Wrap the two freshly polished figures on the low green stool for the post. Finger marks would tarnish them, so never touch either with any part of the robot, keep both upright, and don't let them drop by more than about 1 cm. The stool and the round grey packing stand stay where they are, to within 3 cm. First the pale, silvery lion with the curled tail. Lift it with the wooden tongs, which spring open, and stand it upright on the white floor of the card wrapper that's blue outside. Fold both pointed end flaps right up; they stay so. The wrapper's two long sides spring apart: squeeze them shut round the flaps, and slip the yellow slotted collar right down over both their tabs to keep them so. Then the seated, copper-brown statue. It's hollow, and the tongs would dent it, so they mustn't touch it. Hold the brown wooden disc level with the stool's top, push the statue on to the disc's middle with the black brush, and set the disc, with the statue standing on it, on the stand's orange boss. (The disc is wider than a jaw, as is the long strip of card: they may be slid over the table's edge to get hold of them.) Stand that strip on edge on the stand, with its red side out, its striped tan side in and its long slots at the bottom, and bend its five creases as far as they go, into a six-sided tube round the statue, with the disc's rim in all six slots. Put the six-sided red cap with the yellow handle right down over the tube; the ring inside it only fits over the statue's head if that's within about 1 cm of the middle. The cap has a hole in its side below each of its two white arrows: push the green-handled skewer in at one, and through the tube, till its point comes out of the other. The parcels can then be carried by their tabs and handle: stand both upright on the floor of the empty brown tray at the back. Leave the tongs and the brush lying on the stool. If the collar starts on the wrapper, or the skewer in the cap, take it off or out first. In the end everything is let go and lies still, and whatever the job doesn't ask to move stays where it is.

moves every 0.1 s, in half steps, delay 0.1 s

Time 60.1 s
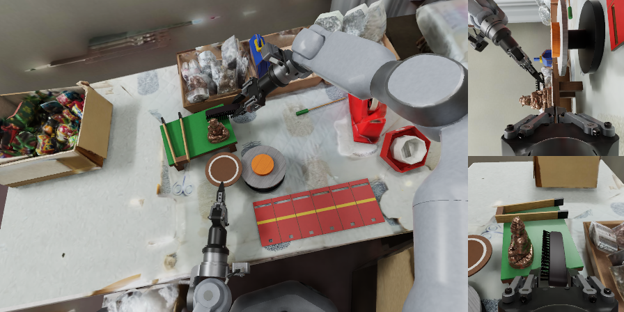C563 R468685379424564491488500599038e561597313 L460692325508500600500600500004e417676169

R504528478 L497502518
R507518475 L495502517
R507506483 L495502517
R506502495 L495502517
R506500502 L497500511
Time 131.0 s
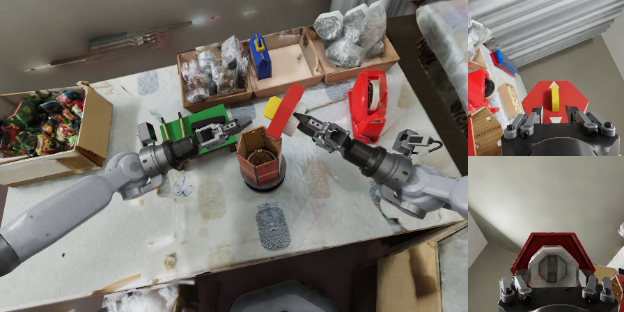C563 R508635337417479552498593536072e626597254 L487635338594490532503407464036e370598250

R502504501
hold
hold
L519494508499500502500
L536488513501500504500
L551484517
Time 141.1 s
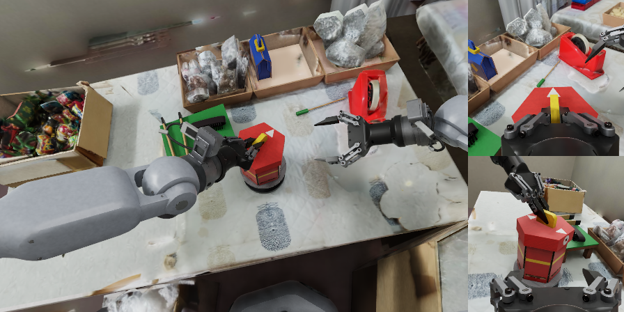C563 R523666337412544516510483598084e626597251 L491661338552563558574501433012e384567258

R504504522533490481460 L498504499
R506506529545486474473 L498504499
R507506538558482467484 L498506499
R510508545568480462493 L498506499
R510508545571480459500 L498504499
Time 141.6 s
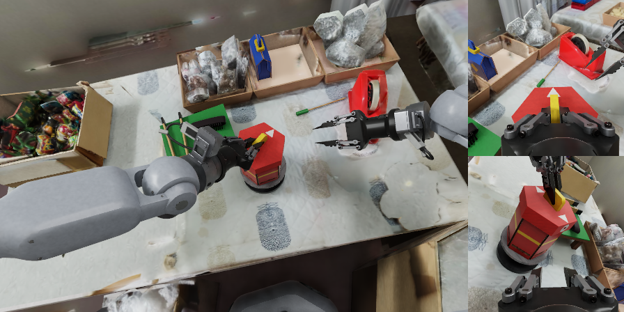C563 R525669345422557526489446584033e626597251 L491661338552563558574501433012e384567258

R508508542571478459500 L498504499
R504510541567474457500 L498504499
R504516543562472452500 L498506499
R496524543554468445500 L498506499
R489530543547464441500 L498504499
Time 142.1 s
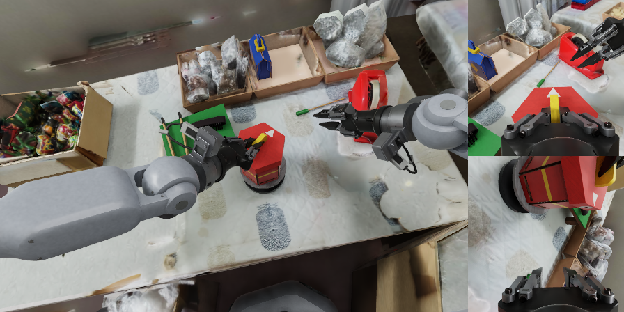C563 R528671358440563549444423531033e625596254 L491661338552563558574501433012e384567258

R484534545536460436500 L498504499
R486538548527458431500 L498504499
R486534552525458430500 L498504499
R489538551525460430500 L498504499
R491538543521456437500 L498504499
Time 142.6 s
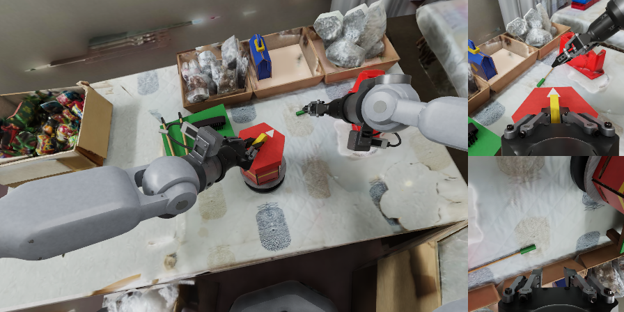C563 R524678371464576554407468482033e613584276 L491661338552563558574501433012e384567258

R491536537515454444500 L498504499
R501532532506454454500 L498504499
R501528525499450460500 L498504499
R512520524498452466500 L498504499
R510516522494454471500 L498504499
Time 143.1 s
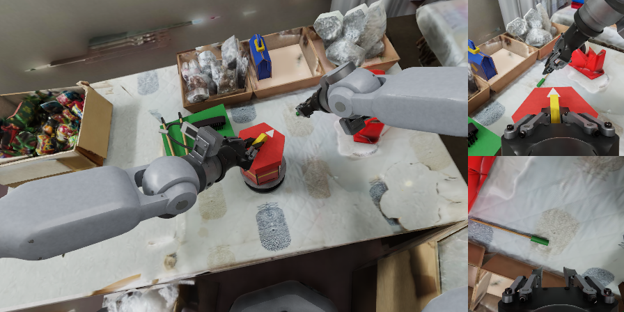C563 R520685379476584548421511440033e597575292 L491661338552563558574501433012e384567258

R511516520491454474500 L498504499
R511516520489454474500 L498504499
R513516519490454472500e421462535 L498504499
R513514520492454472500e414466535 L498504499
R516512524492454472500 L498504499
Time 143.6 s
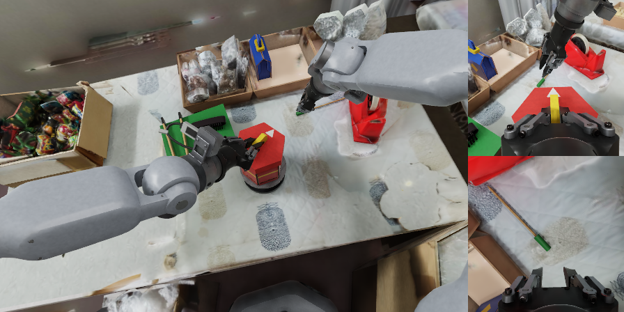C563 R520690381479593529460519410033e581568300 L491661338552563558574501433012e384567258

R515514521489454474500 L498504499
R513518519489452474500 L498504499
R513518520491452474500 L498504499
R513516519491456474500 L498504499
R511516518491458474500 L498504499
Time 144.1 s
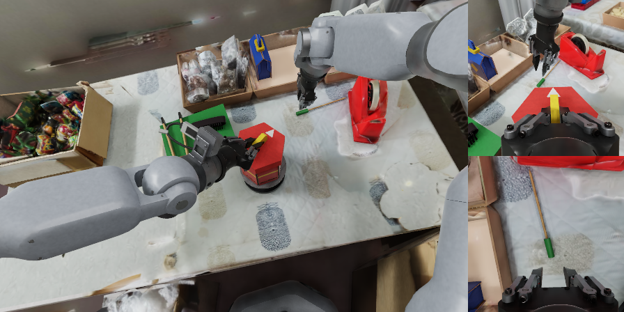C563 R521693385491599513508514401033e561567307 L491661338552563558574501433012e384567258

R508514515493468481500 L498504499
R507510512496478486500 L498504499
R510506507498490493500 L498504499
R505504504 L498504499
R508504500 L498504499
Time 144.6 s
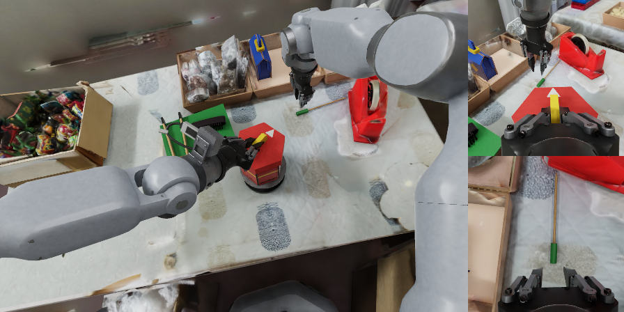C563 R521694387501600508531507405033e550571310 L491661338552563558574501433012e384567258

R509504498 L498504499
R509504498 L498504499
R507504498 L498504499
R507504498 L498504499
R507504498 L498504499
R507504498 L498504499
R507504498 L498504499
R507504498 L498504499
R504504499 L498504499
L498504499
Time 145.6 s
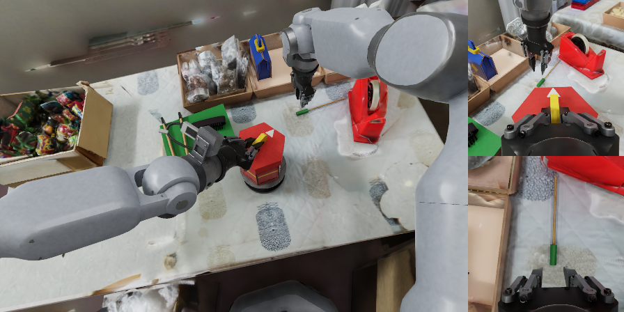C563 R522695387501600508531507405033e550571311 L491661338552563558574501433012e384567258

L498504499
L498504499
L498504499
L498504499
L498504499
L498504499
R501514502496502499493 L498504499
R503528505492504498493 L498504499
R500542506492504498495 L498504499
R498546508492502498500 L498504499
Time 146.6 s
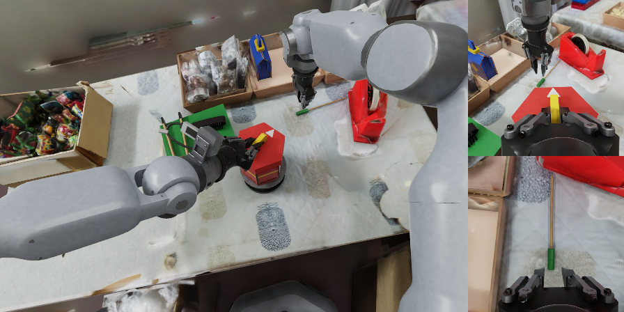C563 R523699387503600504529503404027e549575312 L491661338552563558574501433012e384567258

R496544505 L498504499
R496538505 L498504499
R497530503 L498504499
R493528502 L498504499
R493516502 L498504499
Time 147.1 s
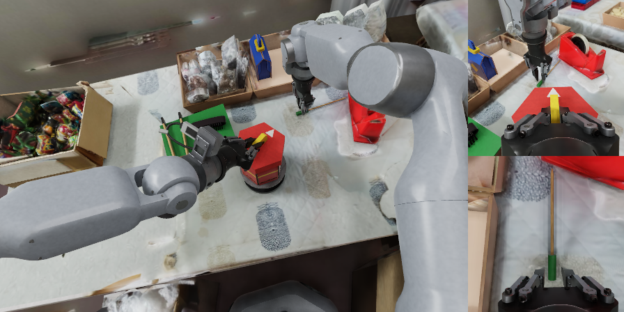C563 R524709388504600501528500404026e545585314 L491661338552563558574501433012e384567258

R493504502 L498504499
R493498502 L498504499
R494498500 L498504499
R494498500 L498504499
R494498500 L498504499
R493498502 L498504499
R493498502 L498504499
R496498501 L498504499
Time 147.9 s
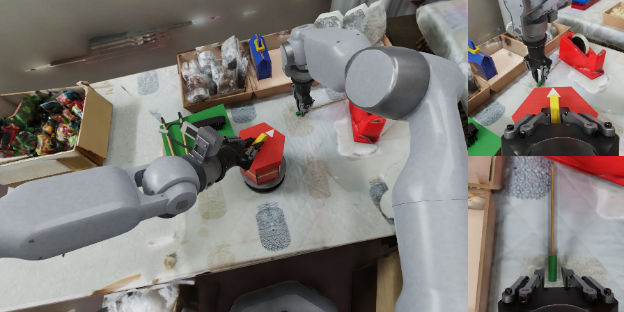C563 R524711388504600501528500404026e545586315 L491661338552563558574501433012e384567258

R496498501 L498504499
R496498501 L498504499
R496498501 L498504499
R496498501 L498504499
R496498501 L498504499
L498504499
L498504499
L498504499
L498504499
R500502500500500500493 L498504499
R500506500500500500493 L498504499
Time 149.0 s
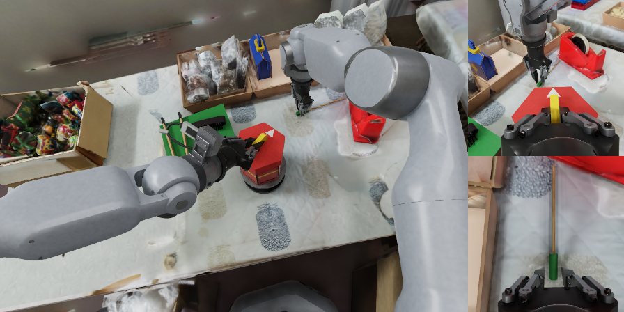C563 R523710388503600501528500404025e545586315 L491661338552563558574501433012e384567258

R500506500500500500495 L498504499
R501506498 L498504499
R501504498 L499504498
L498504499
L498504499
R501504498 L498504499
L499504498
L499504498
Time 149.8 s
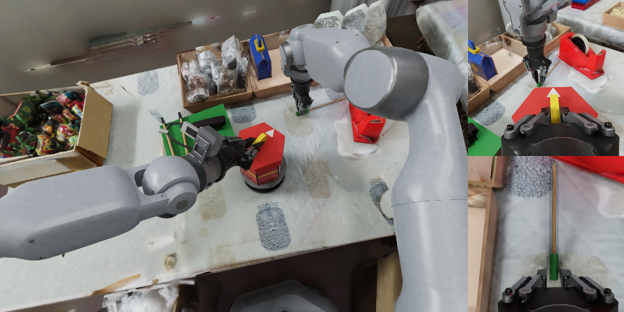C563 R523711388503600501528500404019e545587315 L491661338552563558574501433012e384567258

L498504499
L498504499
L499504498
L499504498
L498504499
R500500500500500500481 L498504499
R500500500500500500481 L499504498
R502500501500500500489 L499504498
R502500501500500500489 L498504499
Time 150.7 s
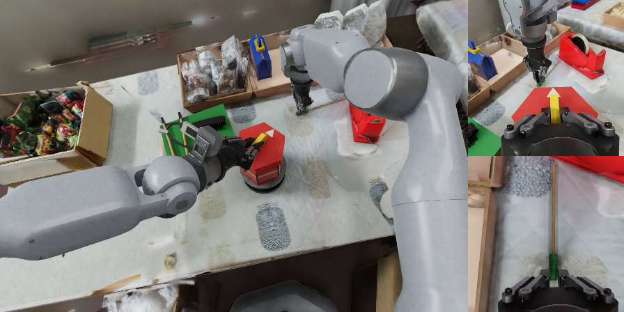C563 R523711388503600501528500404012e545586314 L491661338552563558574501433012e384567258

R502500501500500500489 L498504499
L499504498
L499504498
L498504499
L498504499
L499504498
L499504498
L498504499
L498504499
L499504498
L499504498
L498504499
L498504499
L499504498
R488484498 L499504498
R476466495 L498504499
R461440497503508503490 L498504499
R455426497506516508490 L499504498
R470428503511536518490 L499504498
R488436507518556524490 L498504499
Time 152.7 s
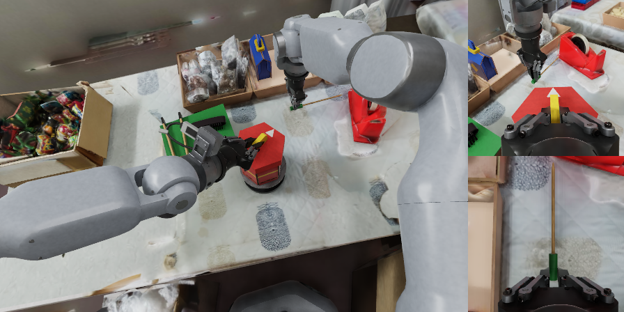C563 R517700388500600504518504402012e547578313 L491661338552563558574501433012e384567258

R500444506517562526490 L498504499
R489444501517560526490 L499504498
R491442503517560526490 L499504498
R489442501517558528490 L498504499
R493444502516558530490 L498504499
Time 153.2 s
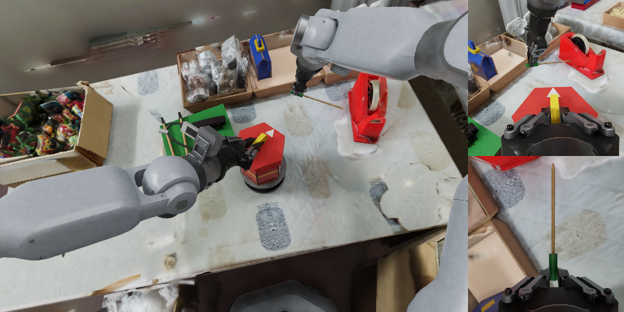C563 R517686392486595526459519411012e568568305 L491661338552563558574501433012e384567258

R494446498514558531490e556478467 L499504498
R495452494506556535490e545478468 L499504498
R507458496501554538490 L498504499
R517470493492550548490 L498504499
R514474489488542553490 L499504498
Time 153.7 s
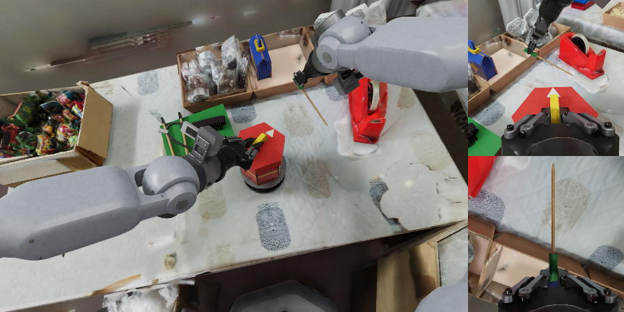C563 R518674393475587542416502446012e586567297 L491661338552563558574501433012e384567258

R521478494486540554490e568528460 L499504498
R520484489483536557490e565532459 L498504499
R524488488483534557490 L498504499
R529492488483536557490 L499504498
R525490487482534559490 L499504498
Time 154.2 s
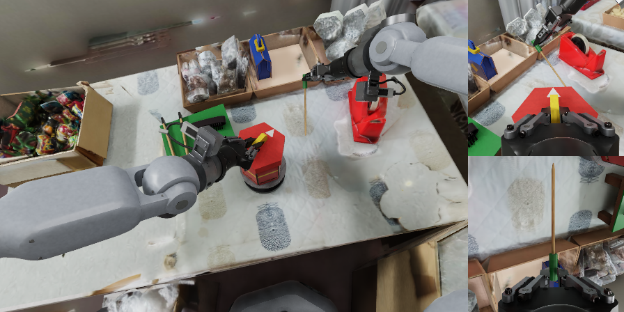C563 R524670390448573544415451481012e603576286 L491661338552563558574501433012e384567258

R523490486480534559490 L498504499
R524492488481534557490 L498504499
R522490488483534557490 L499504498
R523492486482532553490 L499504498
R519494485483528549490 L498504499
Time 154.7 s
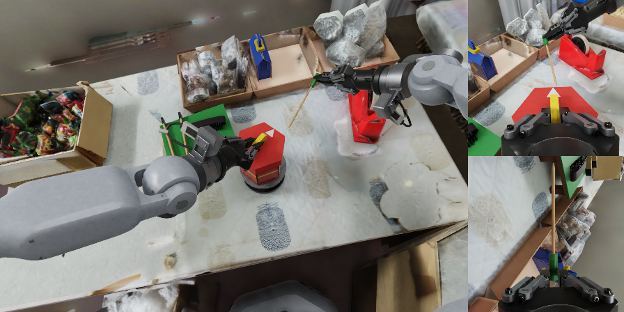C563 R531667388431548554452413515012e615587275 L491661338552563558574501433012e384567258

R497494480490518533490 L498504499
R483500472495508515490 L499504498
R479494479498502506490 L499504498
R490496491 L499504498
R494494498 L498504499
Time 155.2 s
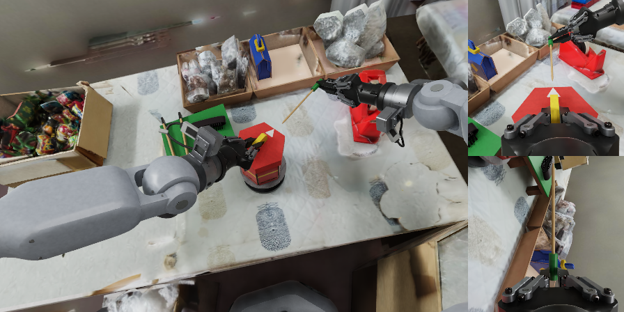C563 R531667384429538560473407526012e619591269 L491661338552563558574501433012e384567258

R496492501 L498504499
R496494501 L499504498
R496494501 L499504498
R496494501 L498504499
R496494501 L498504499
R496494501 L499504498
R498494501 L499504498
R498496501 L499504498
L498504499
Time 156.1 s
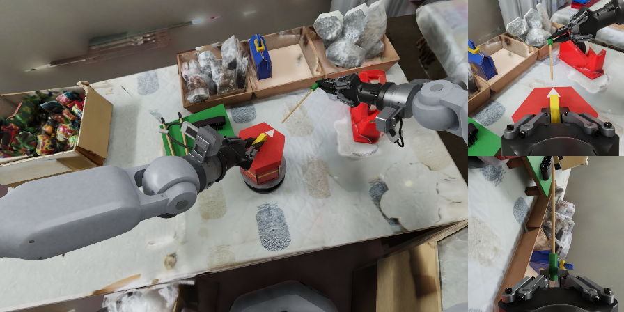C563 R531666384429537560473407526012e619591269 L491661338552563558574501433012e384567258

L498504499
L499504498
R490500491 L499504498
R481500480 L498504499
R478500475 L498504499
R478502475 L499504498
R488502484 L499504498
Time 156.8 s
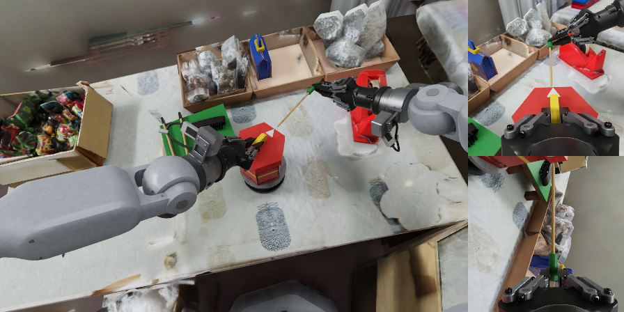C563 R527666380429537560473407525012e619591268 L491661338552563558574501433012e384567258

R496502493 L499504498
L498504499
L498504499
R502504499 L499504498
L499504498
L498504499
L498504499
L499504498
L499504498
L498504499
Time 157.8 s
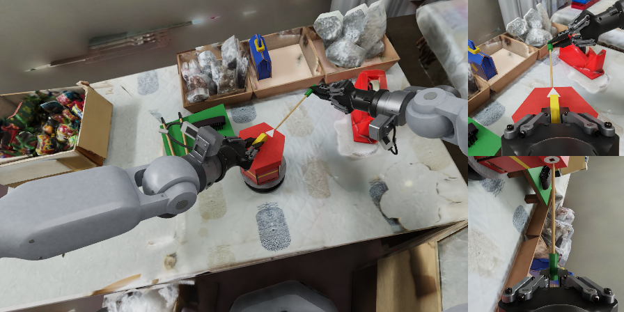C563 R526666379429537560473407525012e620591267 L491661338552563558574501433012e384567258

L498504499
L499504498
R497500497502498501490 L499504498
R496500493 L499504498
R493504488 L498504499
R489502486 L498504499
R487502488 L499504498
R489500488 L499504498
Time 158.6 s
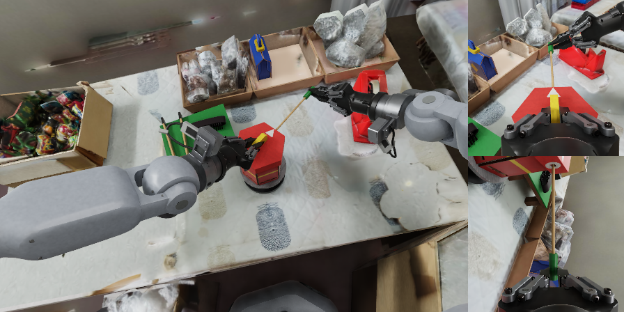C563 R525666377428536560473407524012e620592266 L491661338552563558574501433012e384567258

R483500480 L498504499
R478500475 L498504499
R468498467 L499504498
R465498464 L499504498
R462498459 L499504498
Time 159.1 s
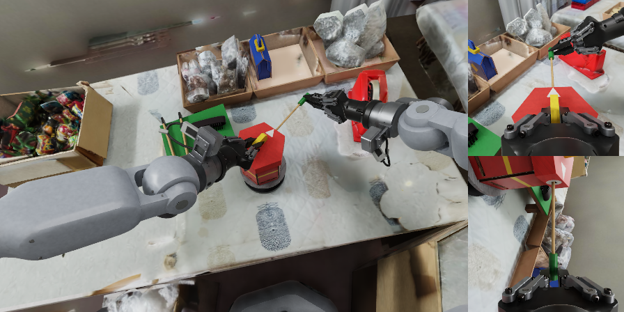C563 R520666372429537560473407524012e621592265 L491661338552563558574501433012e384567258

R464500460 L498504499
R464498460 L498504499
R464498460 L499504498
R467500465 L499504498
R470500468 L499504498
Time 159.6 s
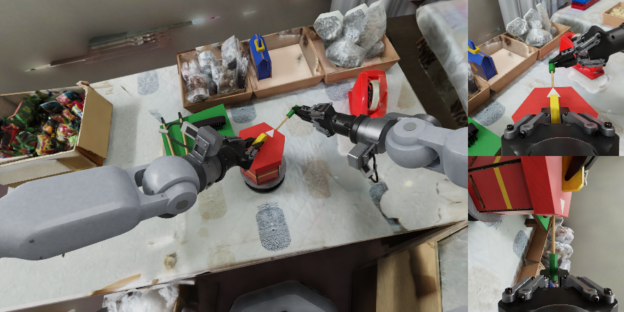C563 R512666363429536560473407524012e622593263 L491661338552563558574501433012e384567258

R477502472 L499504498
R480502477 L499504498
R483502480 L498504499
R481502480 L498504499
R481502480 L499504498
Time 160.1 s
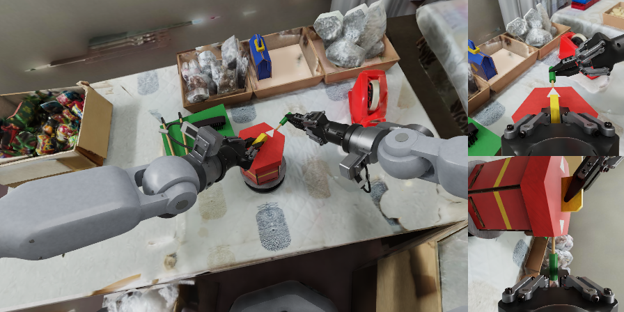C563 R507666358429536560473407524012e622593263 L491661338552563558574501433012e384567258

R481502480 L499504498
R483502480 L498504499
R483502480 L498504499
R487502488 L499504498
R493502494 L499504498
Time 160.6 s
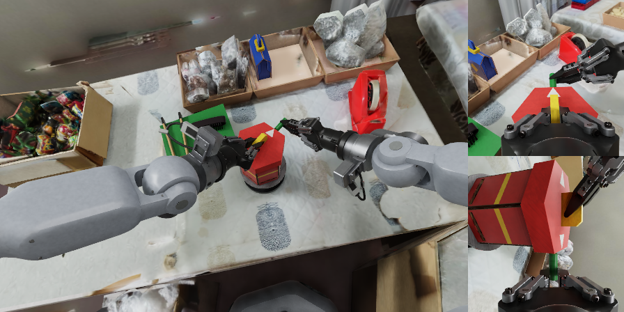C563 R504666354429536560473407524012e622593264 L491661338552563558574501433012e384567258

L498504499
L498504499
L499504498
L499504498
L498504499
L498504499
L499504498
L499504498
L498504499
L498504499
L499504498
R500500500501500498540 L499504498500500500525
R500500500501500498540 L498504499500500500525
R498496499500500500540 L499502498500500500521
R498496501500500500532 L503498497500500500506
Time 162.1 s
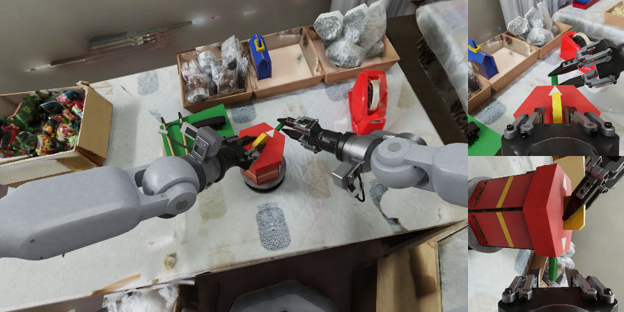C563 R503666353429537559472407525044e621593264 L490661339551563558575501433032e384567258

R499496502500500500519 L504500495
R499494502502500501510 L506500495
R499494504 L506498493
R499494504 L506498493
R501496502 L506498493
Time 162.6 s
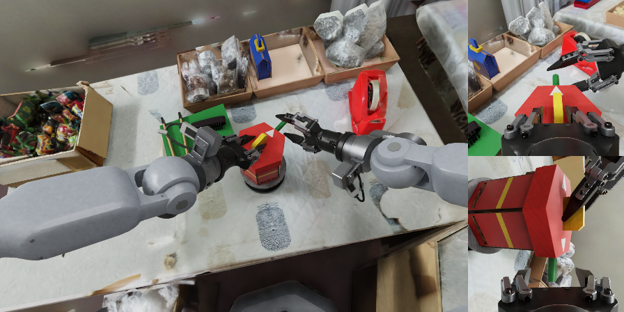C563 R503666353428537559472407525070e622593263 L490661339551563559575501434035e383567258

L506500495
R516490490 L494486484
R530482478 L485474473
R532456462486512511500 L458456465501502496500
R527434452471522519500 L439448459
R504414453463528526500 L403462469506504495500
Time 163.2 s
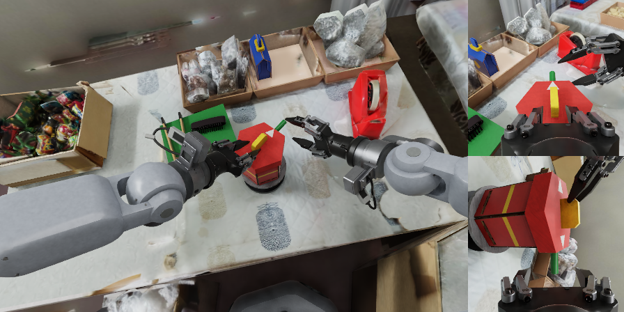C563 R509663347431540560477409534070e626597252 L484657333552564557574500433035e377566249

R487412461457532531500 L385476478508508494500
R477432466457532531500 L374492487506504493500
R476454474460532528500 L386488491506504493500e443544389
R475478478459530525500 L415488498506502495500e462538418
R472490481461528526500 L441490503
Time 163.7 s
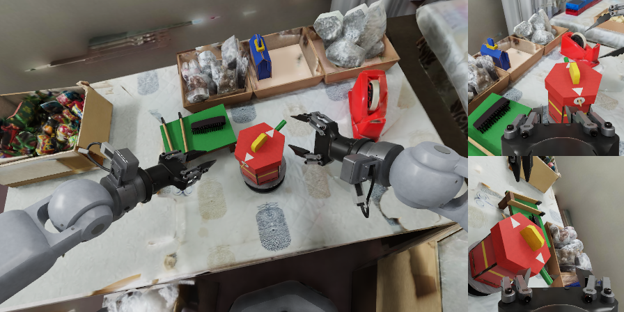C563 R507650338438549562515430570070e628603242 L458653326559559556569500428035e362570223

R474498482461528526500 L474492503
R477502480457528525500 L488492505
R476500482458530523500 L499492504
R477498487460530523500 L499494504
R475498484462528524500 L499494504
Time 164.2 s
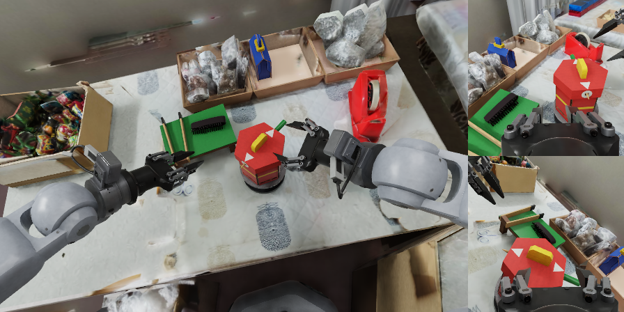C563 R501651333442559557549470581070e626596252 L453652326559558557570500428035e359573217

R479498487464528523500 L499494504
R485496493474520517500 L499494504
R489496497482514511500 L499494504
R495496503490508505500 L499494504
R499496504 L499494504
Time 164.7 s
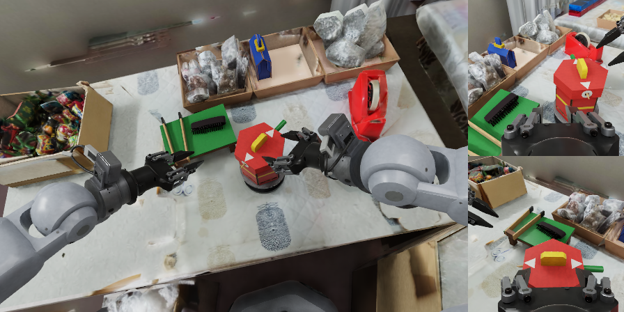C563 R497652329443564551567500574070e624592259 L453652326559558557570500428035e359573217

R503496505 L499496502
R501496502
R501496502
R501496504
R501496504
R501496502
R501496502
R501496502
R501496502
R501496502
R499496502
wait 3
R488510511
R477522522502500501500
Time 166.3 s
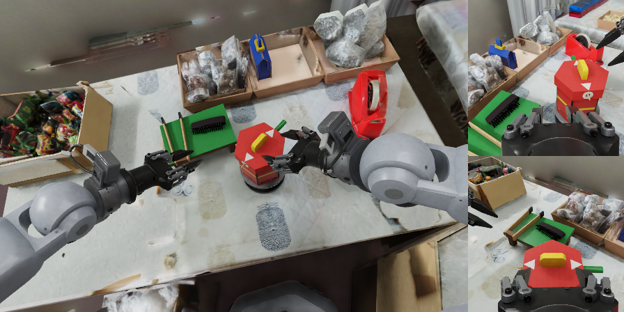C563 R496651330443564552567501574070e623590260 L453652327559557557570500428035e359573217

R475540528
R472546529
R475542526
R480536523
R492522512
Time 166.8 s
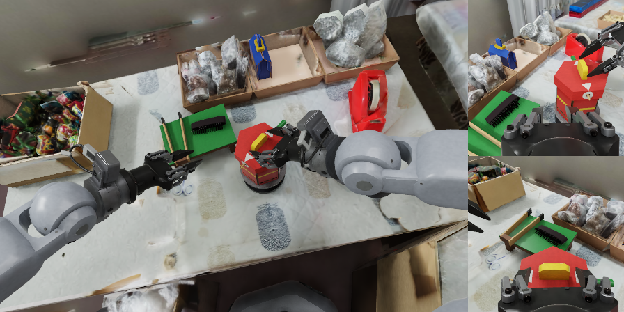C563 R489658337442563552567500574070e616584273 L453652327559557557570500428035e359573217

R499512504
R502506501
R502506501
R502506501
R502506499
R502506499
hold
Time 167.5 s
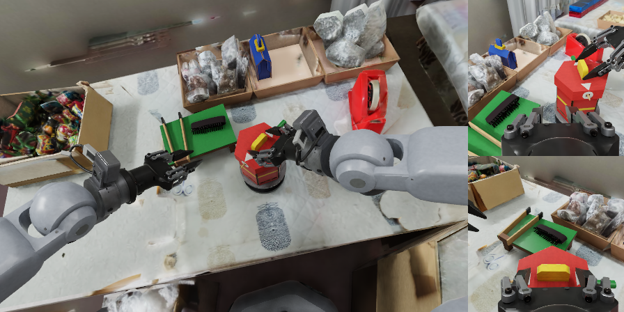C563 R488660338443563552567500574070e614583276 L453652327559557557570500428035e359573217

hold
R500502500500502500460
R500502500500502500460
R499502498500500500460
R499500498500498500460
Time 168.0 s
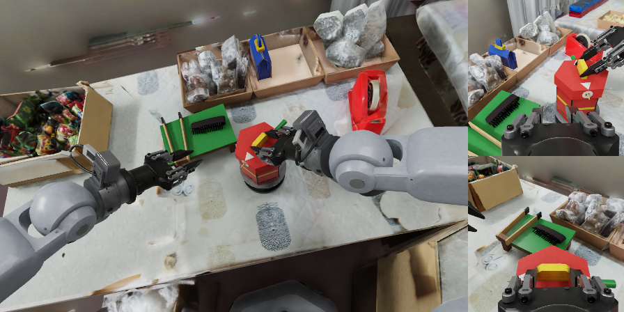C563 R488660338443563553568500573048e614583276 L453652327559557557570500428035e359573217

R499500496500498500460
R501502498498500499460
hold
hold
hold
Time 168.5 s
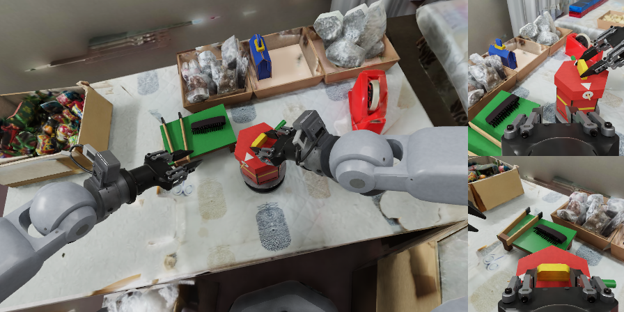C563 R488660338443563552567500574048e614583276 L453652327559557557570500428035e359573217

hold
R501484498
R501468498
R499436502
R496410505
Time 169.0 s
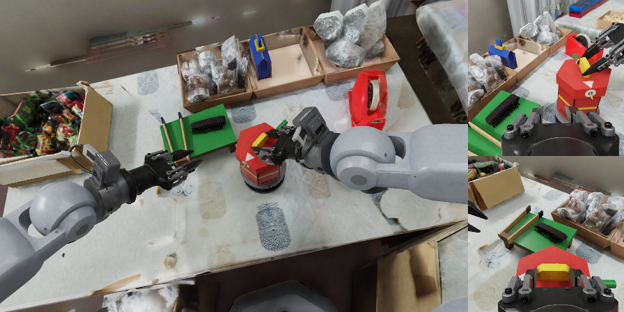C563 R489657337444565550567501574048e614582274 L453652327559557557570500428035e359573217

R509406540507500504490
R526420568507502504490
R549452602506506502490
R555472617504504501490
R563490623
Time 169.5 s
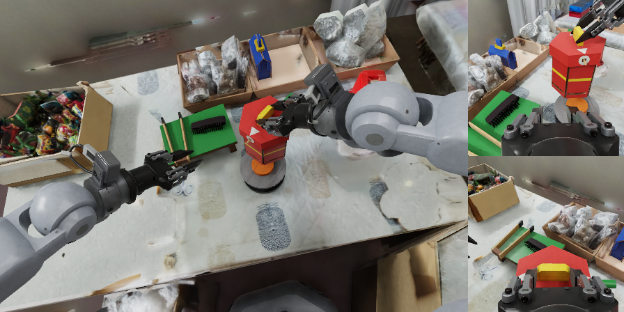C563 R495643349443564551567501574048e616581271 L453652327559557557570500428035e359573217

R563496623502506501490
R562498621502506501490e482474520
R562494621e475470526
R565490624504504501490
R565490626504506501490
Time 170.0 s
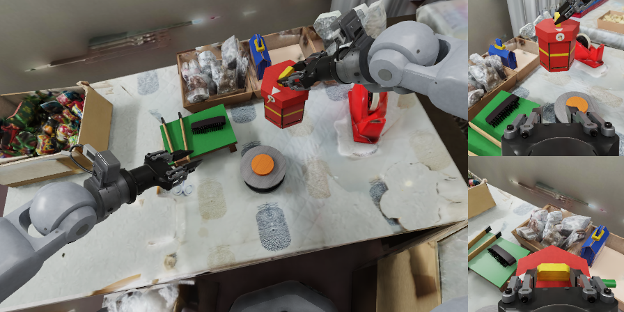C563 R509643377444565551568501573048e612577275 L453652327559557557570500428035e359573217

R564498621502506499490
R561496618
R547498614
R536502611
R517506603
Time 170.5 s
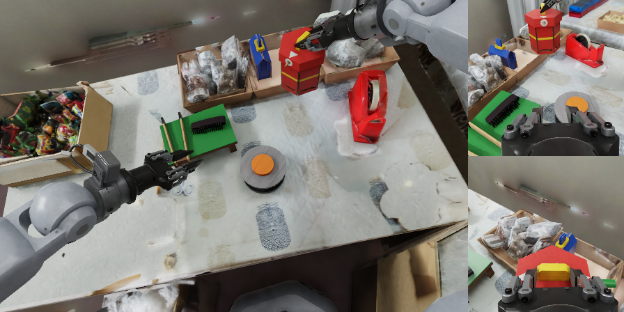C563 R521645404445565552569501572048e601574287 L453652327559557557570500428035e359573217

R506506598
R494508590
R489508586
R489506572
R493500558
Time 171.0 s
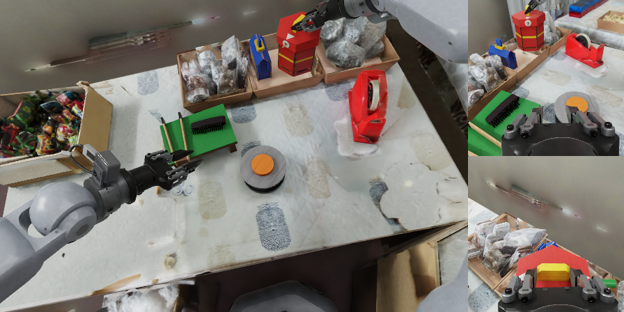C563 R520650425445565552570501572048e585578301 L453652327559557557570500428035e359573217

R498494533
R501490517
R500488506
R496490505
R495490503
